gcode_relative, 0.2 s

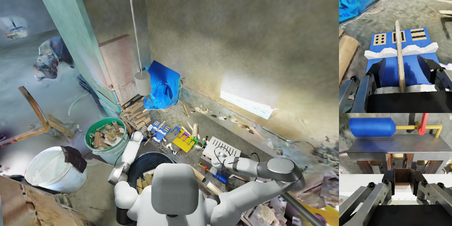R 375 -367 185, 37 -23 -90, 54 84 0, 24. L 748 200 95, 68 -35 -65, -51 -86 -7, 57. Camera -110 18 1335, 67 2 -74, 4 -100 1

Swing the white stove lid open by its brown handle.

T1 G91 G1 X13.9 Y-9.4 Z34.3 A0.0 B0.0 C0.0 S17.2
T2 G91 G1 X0.0 Y0.0 Z0.0 A0.0 B0.0 C0.0 S55.4
